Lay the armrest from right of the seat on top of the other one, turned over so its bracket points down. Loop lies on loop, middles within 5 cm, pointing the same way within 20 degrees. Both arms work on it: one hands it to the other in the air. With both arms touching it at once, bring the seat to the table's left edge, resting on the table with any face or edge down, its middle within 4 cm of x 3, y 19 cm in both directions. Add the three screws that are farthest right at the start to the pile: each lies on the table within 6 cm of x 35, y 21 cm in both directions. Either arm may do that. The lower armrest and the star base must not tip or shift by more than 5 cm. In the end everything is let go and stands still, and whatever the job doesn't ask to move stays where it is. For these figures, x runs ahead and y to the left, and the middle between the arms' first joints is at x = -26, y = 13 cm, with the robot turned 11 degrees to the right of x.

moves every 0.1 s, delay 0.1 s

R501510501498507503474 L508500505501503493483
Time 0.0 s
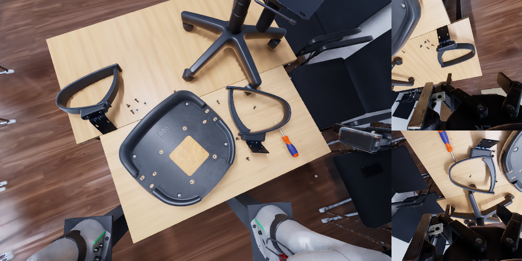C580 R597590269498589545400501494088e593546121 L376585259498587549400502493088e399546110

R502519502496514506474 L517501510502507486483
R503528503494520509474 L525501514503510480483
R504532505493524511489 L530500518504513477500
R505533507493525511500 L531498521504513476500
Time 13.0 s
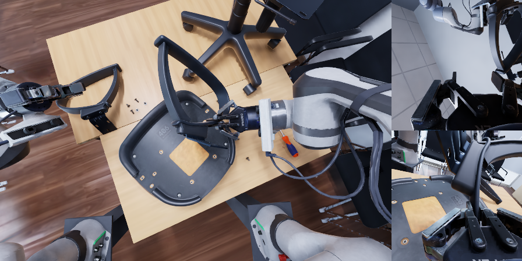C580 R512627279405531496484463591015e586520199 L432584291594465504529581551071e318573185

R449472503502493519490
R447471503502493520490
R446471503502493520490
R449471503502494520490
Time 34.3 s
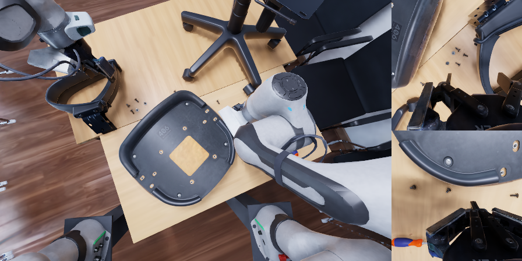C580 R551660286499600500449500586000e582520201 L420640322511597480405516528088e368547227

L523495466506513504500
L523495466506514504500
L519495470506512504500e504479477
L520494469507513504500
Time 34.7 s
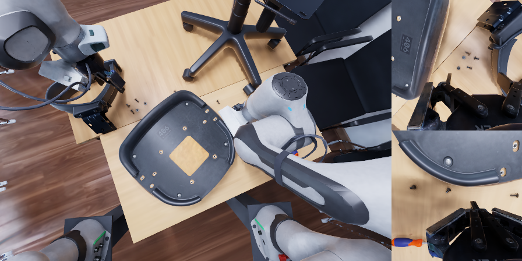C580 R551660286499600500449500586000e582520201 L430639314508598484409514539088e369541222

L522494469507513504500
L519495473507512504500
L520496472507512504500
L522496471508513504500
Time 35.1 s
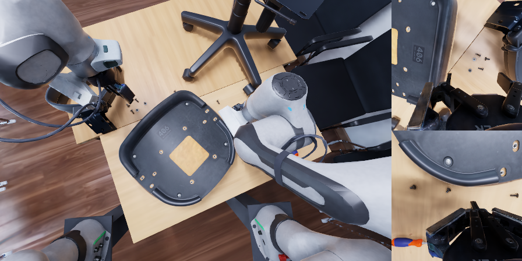C580 R551660286499600500449500586000e582520201 L439637305506599488414511549088e370536217

L518496475507512504500
L519498474507512505500
L518499476507512505500
L518500478507511504500
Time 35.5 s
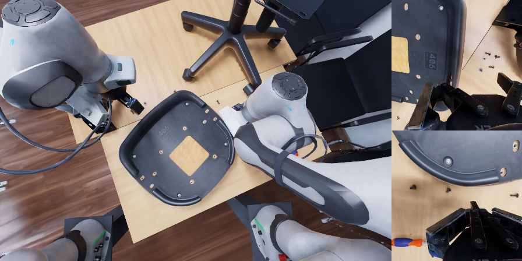C580 R551660286499600500449500586000e582520201 L448637296504600493419507559088e373532212

L510499485506509504500
L504505491504506503500
L500510496503503503500e503499499
L500512499503502502500
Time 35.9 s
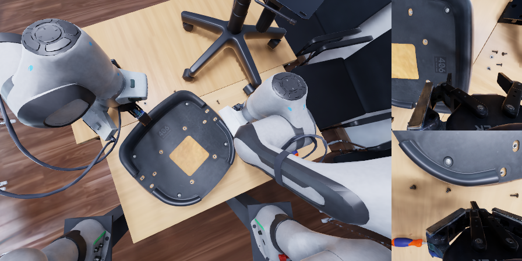C580 R551660286499600500449500586000e582520201 L453638291502600497424504565088e375530210

L502513500502502501500
L503512500
L505511500
L506510500
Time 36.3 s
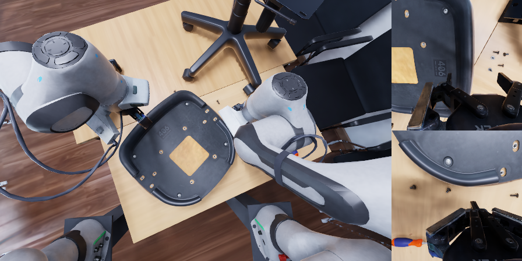C580 R551660286499600500449500586000e582520201 L453641289501600498426502567088e376530210

L507509500
L507509501
L506506501
L504504502
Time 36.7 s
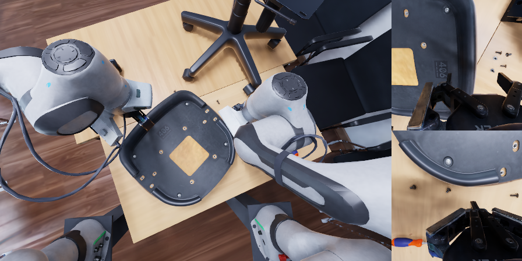C580 R551660286499600500449500586000e582520201 L454643289501600498426502567088e376530211

L503502503
L502502504
L502502504
L503502504
L503501502
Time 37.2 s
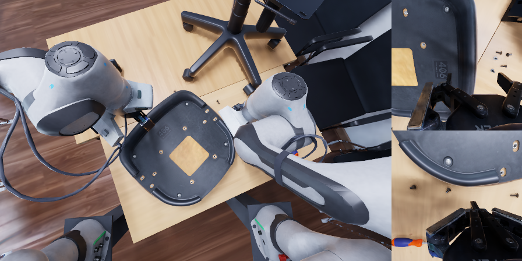C580 R551660286499600500449500586000e582520201 L454644289500600498426501567088e377530211

L504500502
L503499502
L502499502
L501499502
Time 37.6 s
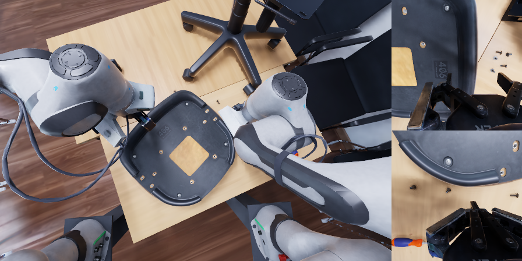C580 R551660286499600500449500586000e582520201 L455645289500600499425500567088e377531211

L501499502
hold
hold
hold
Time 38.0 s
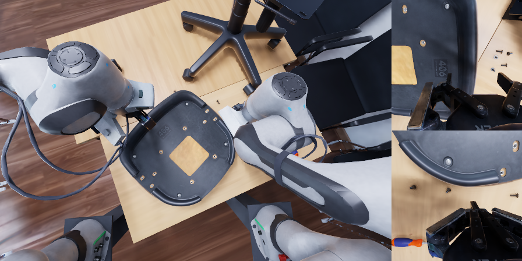C580 R551660286499600500449500586000e582521201 L455645289501600499425502566088e376531212

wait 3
L498499499
L498499499
L498499499
R500511500 L498509500
R501522501 L498519501
R501533501 L499529502500501501500
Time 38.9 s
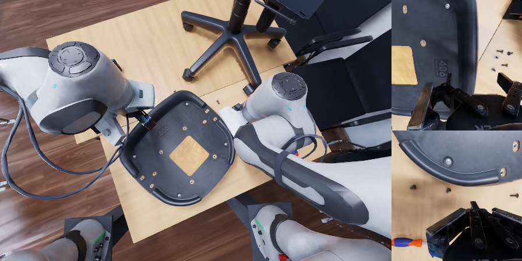C580 R551661286499600500449500586000e581521201 L455645289501600499426501567088e376532213

R500540502 L502533502
R501535502 L506526501
R501531502 L507523500
R501525503 L506519501501499497500
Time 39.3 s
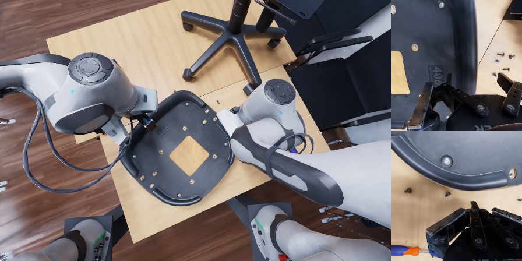C580 R550670286499600499449501586000e580523208 L454653290497600498426499568088e378534217

R501517503 L505514502501499497500
R501514504 L505513501501499497500
R501512504 L505512501501499497500
R500509504 L505509502502499497500
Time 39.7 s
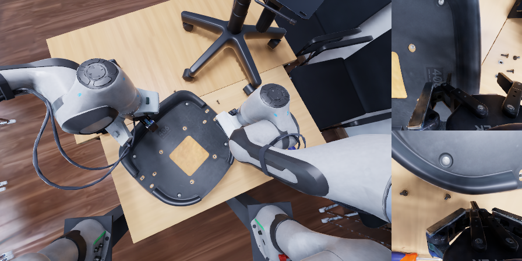C580 R551674286499600498449501586000e578524212 L454658290498600498426500568088e377536219

R498507502 L504508501502499497500
R495506501 L504507501501499497500
R494504500 L504506501
R492504499 L504504501
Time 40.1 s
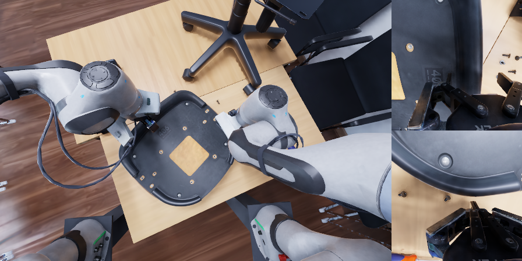C580 R550676285500600498449501586000e578525213 L454660290498600498426500567088e377537221

R492504498 L504503501
R493504498 L504501502502500498500
R495504499 L504501502502499498460
R498504500 L504501502502499498460
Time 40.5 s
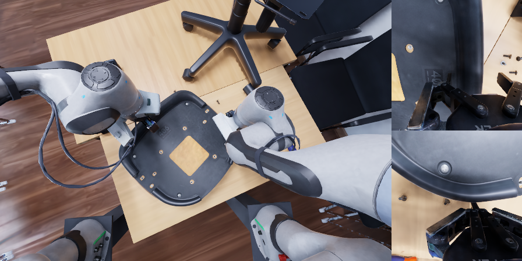C580 R548676285500600498449501586000e577525213 L454660290498600497426500568088e377537221

R498504501 L503501501501499498460
R498504501 L501501499501500499460
R499504500 L499501499501500499460
R499503499 L498501499500500500460
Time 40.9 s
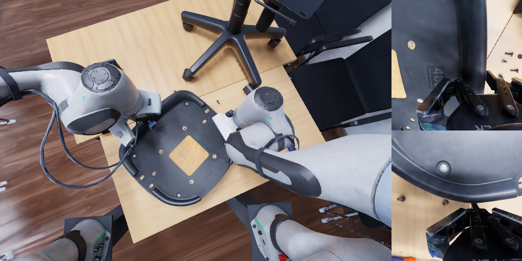C580 R548676285500600499449500586000e577525213 L456660290500600499426501567050e378537221

R499502498 L498501499500500500460
R499501498 L498501499500500500460
R499500497 L498501499
R499500497 L498501499
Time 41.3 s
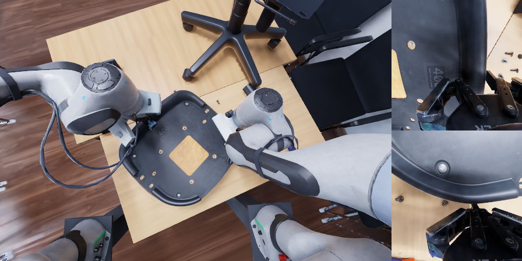C580 R548677285499600500449500586000e577525213 L456660290500600499426501567050e377537221

R499500497 L498501499
R499500497 L498501499
R499500497 L498501499
R499500497 L498501499
R499500497 L498501499
R499500498 L498501499
R499500498 L498501499
R499500498 L498501499
R499500498 L498501499
R499500498 L498501499
R499500498 L498501499
R499500498 L498501499
R499500498 L498501499
R499500498 L498501499
R499500498 L498501499
R499500498 L498499497
R498500498 L498497494
R497500497 L496496492
R495500496 L495495490
R493500495 L493495489
R491499495 L491496488
R490499495 L490497488
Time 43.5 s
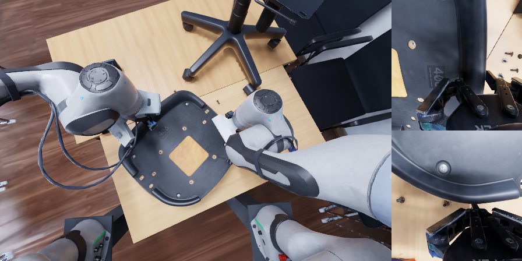C580 R548677284500600500449500586000e577525213 L456660290500600499426501567050e377537221

R489498495 L489497488
R488498494 L488497487
R488498494 L488497487
R487498494 L487497487
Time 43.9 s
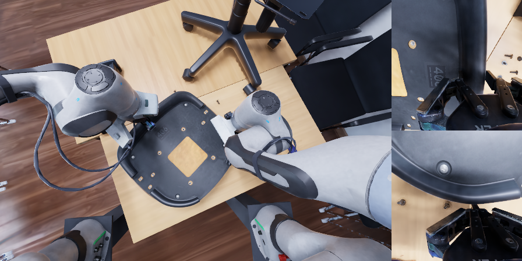C580 R546677283500600500450500586000e577525213 L454660289501600498426502567050e375537220

R487498494 L487497487
R486497493 L487497487
R486497493 L487497486
R486497493 L486497486
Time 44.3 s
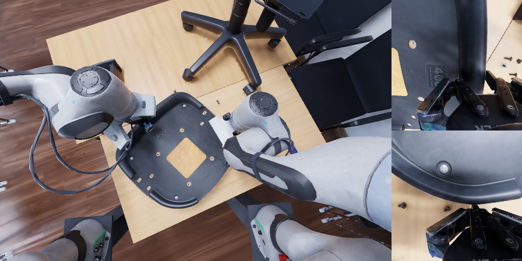C580 R545677282500600499450500587000e576525213 L453660287502600498425502567050e374536218

R485497493 L486497486
R485497492 L486498486
R485496492 L486498487
R485496492 L486498487
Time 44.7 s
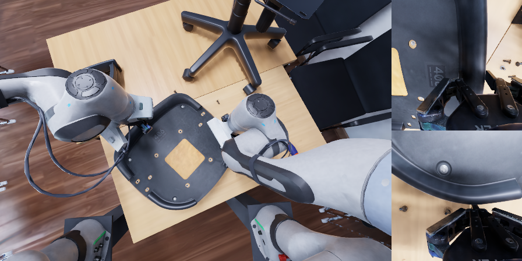C580 R543678281500600499450501587000e576525213 L451660286502600499425502566050e373535217

R484496492 L485498486
R484496491 L485498486
R483496491 L484498485
R483496491 L484498485
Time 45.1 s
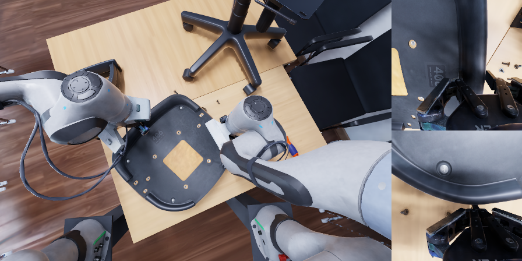C580 R542678280500600499450501587000e575525213 L449659285502600499425502566050e372534215

R482495491 L483498485
R482495491 L483498485
R481495492 L483498484
R481494492 L483498484
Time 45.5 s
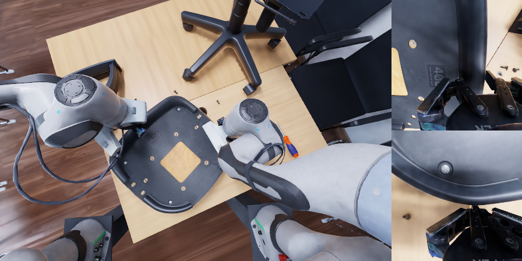C580 R539678277500600499450501587000e575525212 L447659283502600499425502566049e371533213

R481494492 L483498484
R481494493 L484498485
R481494493 L484498485
R482493493 L484498485
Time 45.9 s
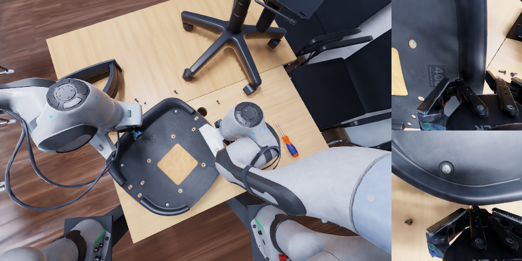C580 R536678275500600498450502586000e574525211 L443659280502600499425502566049e369532210

R482493493 L485498485
R482493494 L485498485
R482493494 L485498486
R482493494 L485498486500502502490
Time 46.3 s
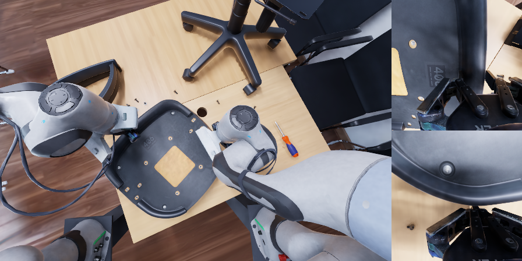C580 R533678273500600498450502586000e573525211 L440659278502600499425502566049e367531207

R482493495 L486498487500502502490
R482493495 L486498487500502502490
R483493495 L486498488501503502490
R483493496 L487499488501503502490
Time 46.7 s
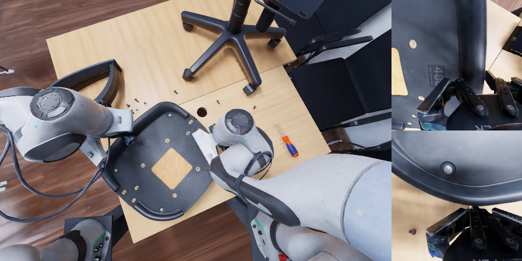C580 R530679270500600498450502586000e572525210 L437659276502600498424503565049e365531204

R483493496 L487499489501503502490
R483493496 L487499489501503503490
R483493496 L487499490501503503490
R482493496 L487499490501503503490
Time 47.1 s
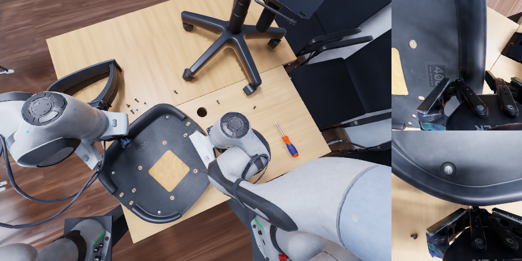C580 R527679268500600498450502586000e571525210 L434659273502600498424503565049e364530201

R482492496 L486499490501503503490
R481492496 L486499490501503503490
R481493495 L486500490501504503490
R481493495 L486501490501504502490
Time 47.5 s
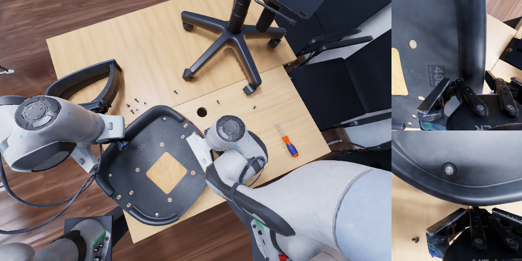C580 R525679266500600498450502586000e571525209 L432659271502600499424502565048e362529198

R480493495 L486501490500504502490
R480493495 L487502490500504502490
R480493496 L487502489500503502490
R482493497 L488502489500503502490
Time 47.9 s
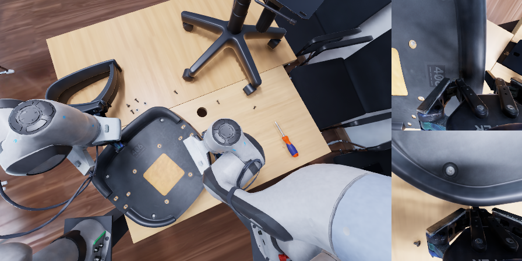C580 R522679264501600498450502587000e570525209 L429659270501600499424502565048e361529196

R481493496 L488503488500503501490
R481493496 L488503488499503501490
R481493497 L489503488499503501490
R483493498 L491504489499503501490
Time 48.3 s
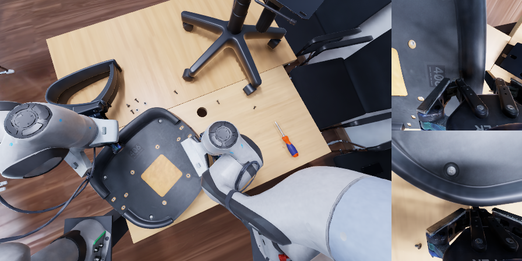C580 R520678263501600499450501587000e570525208 L427659269501600500424501565048e360529194

R485493500 L492504489499503501490
R486493501 L493504489
R486493501 L494504490
R487493501 L494504490
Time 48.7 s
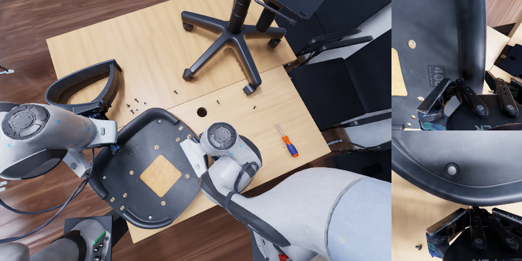C580 R520678262501600499450501587000e569525208 L426659269501600500425500566048e360529193

R487493501 L494504490
R487493501 L495504490
R488493502 L496504491498502501490
R489493503 L497504491
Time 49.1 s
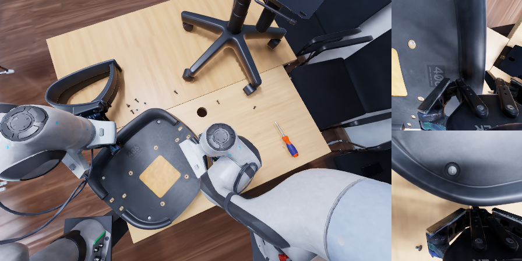C580 R519678262500600499449501586000e569525208 L425659268501600501425500566048e360529193

R491494504 L499504492
R492494505 L500503493
R493495506 L501504493
R493495506 L501504493
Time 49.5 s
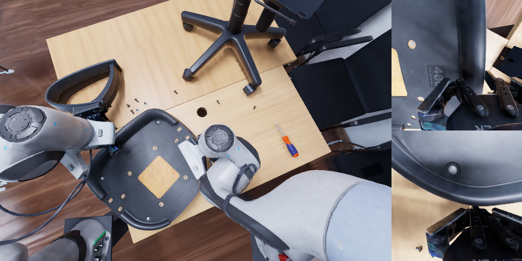C580 R518678261500600499449501586000e569525207 L425659268501600501425500566048e359529192

R493495506 L501504493
R493495506 L501504493
R493495506 L501504493
R493495506 L501504493
R493495506 L501504493
R493495506 L501504493
R493495506 L501504493
R504492509 L500502496498501501523
R514489512 L499500500498501501523
R527486516501497500540 L499500500498501501523
R541484519501494500540 L499500500498501501516
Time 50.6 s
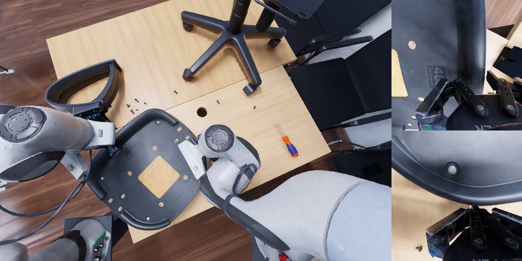C580 R518677261500600499449501586000e570524207 L425659268500600500426500567061e359529192

R552485519500487500540 L499486502
R560487518499482499540 L499471503
R561489515498478499527 L499458503
R559489513498477499514 L499449505499497498500
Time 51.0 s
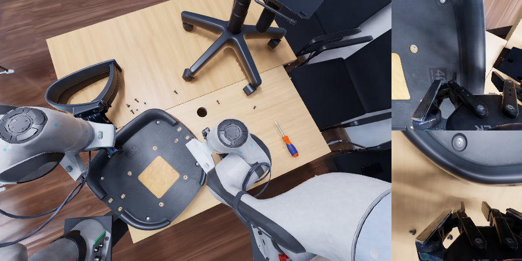C580 R526674266500600501437499578045e573523204 L424657267498600500428499569071e358529190

R556490511498477500500 L496445502500495496500
R555490510498477500500 L493444498501493494500
R545492507498483500500 L495458495500493494500
R543492506498484500500 L490462490502490493500e468518460
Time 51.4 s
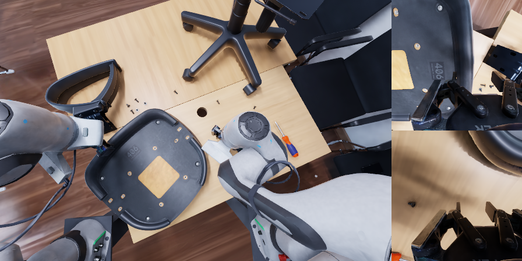C580 R537672269500600501421499561053e577521202 L422643268498600504427496568071e350531181

R543492506498483500500 L486465484504488491500e467523450
R540492505498485500500 L487472482504488492500
R543495506498485500500 L482471478506487491500
R544497506498484500500 L479471476508486491500
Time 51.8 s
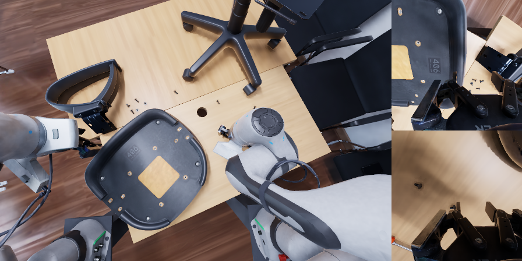C580 R544670271500600501411500546053e580521200 L416633267502599511422495562071e343536168

R541499505498485500500 L481474478507487491500
R535513504498490500500 L479472478508486491500
R528525502499494501500 L478471477509486490500
R522530502499497501500 L482474479508487491500
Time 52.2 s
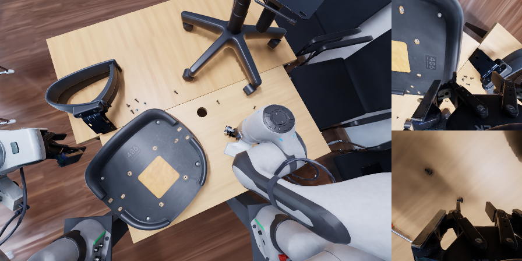C580 R551671272501600501406500534053e581521200 L408625263507598521415495552071e337545150

R520533502 L480473478509487490500
R519530504 L480473478509487490500
R519525506 L482475480509488491500
R519519507 L485478481508489491500
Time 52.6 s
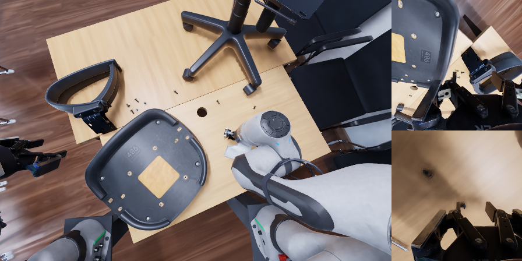C580 R551678271500600501405500532053e579522205 L400617259510594532409495541071e335558133

R519514508 L489482483506491492500
R519511509 L493486485504492493500
R519509510 L497489488503494493500
R519509510 L500491489502495494500
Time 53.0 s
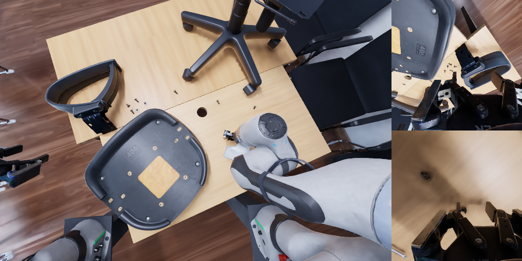C580 R551681270500600500405500532053e578523209 L394611256511591541406496533071e337570120

R519509510 L501493491501495494500
R519509510 L501494491500496494500
R519509510 L501494491500496495500
R519508510 L503496492499497495500e506508491
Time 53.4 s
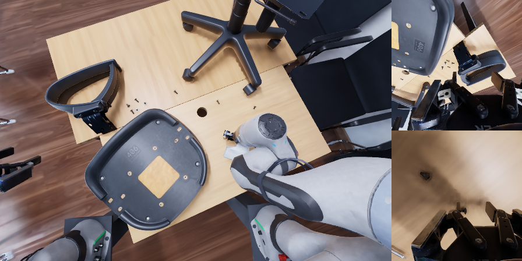C580 R551681270500600500405500532053e577524209 L391609254511589545405497530071e339575116

R519509510 L505498493499498495500e506503492
R519511510 L507500493498498495500
R519510509 L510501494497499495500
R519510509 L513500495497500494500
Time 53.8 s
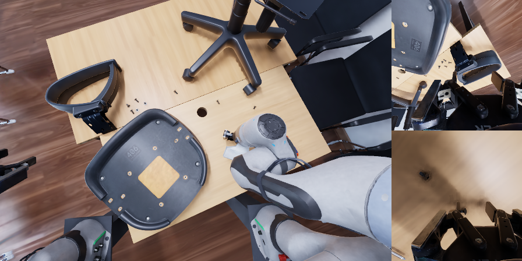C580 R551682270500600500405500532053e577524210 L389608254508588547404495527071e340577113

R519508510 L514499496497501493500
R519507510 L512499497498501494500
R519506510 L509499498499501496500
R519506510 L506499499
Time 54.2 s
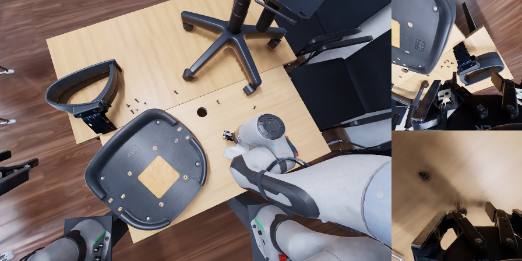C580 R551683270500600500405500532053e577524211 L391608252512589545404499527071e341577113

R517506508 L504499500
R511505506 L502499500
R504503502 L502499501
hold
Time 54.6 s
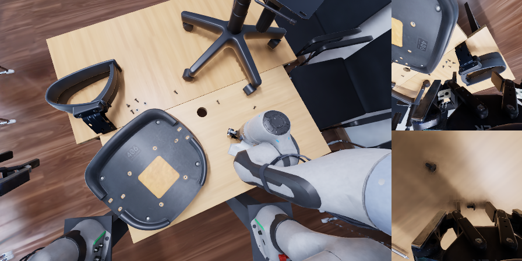C580 R556684273500600500405500532053e578525213 L392608252513588545404501527071e341577113

R497499499
R497498498
R497498498
R497498498
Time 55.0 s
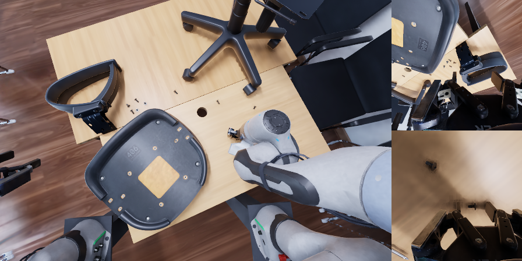C580 R557685273500600499405500532053e578525214 L393608252513588545404501528071e340577113

R497498498
R497498498
R498498498
R499498499
R500498499
R500498499
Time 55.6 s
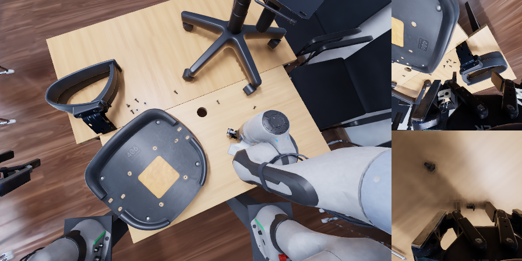C580 R556685273500600500405500532053e577525214 L393608252514588545404501528071e340577113

R501498499
R501498499
R501498499
R501498499
R501499498
R501500498
R501500498
R501500498
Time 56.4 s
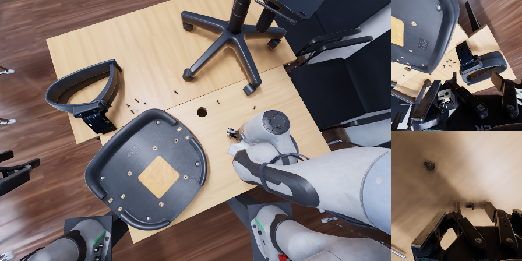C580 R556684273500600500405500532053e577525213 L393608252514588545404501528071e340577113

hold
hold
hold
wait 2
R500500500500500500460
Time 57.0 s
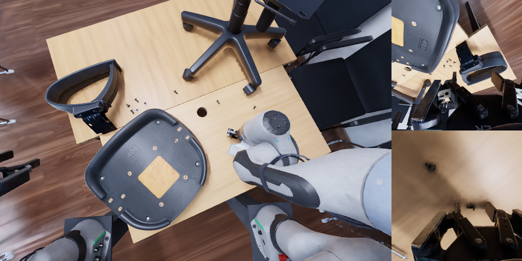C580 R556684273500600500405500532053e578525213 L393608252514588545404501528071e340577113

R500500500500500500460
R500500500500500500460
R500500500500500500463
R500500500500500500479
